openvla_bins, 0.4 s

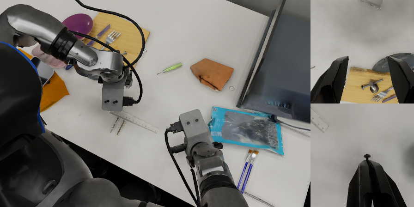R 85 92 718, -16 -16 98, 95 -29 11, 2. L -102 -53 767, -4 19 98, -100 -7 -2, 48. Camera 756, 0 -35 -94

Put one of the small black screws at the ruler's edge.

114 123 129 128 136 150 0 127 113 132 128 123 116 149
